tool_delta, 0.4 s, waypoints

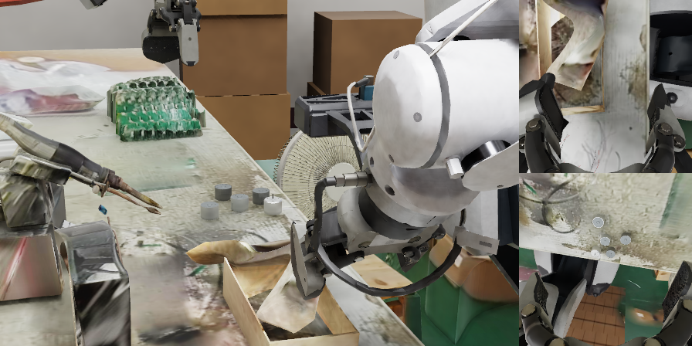R -108 160 959, 0 99 -14, -38 13 92, 121. L 82 276 604, -19 73 66, 96 0 27, 85. Camera 357, 0 30 95, 100 0 0

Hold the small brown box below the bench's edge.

R500500500500500500500 L492500524500500500459
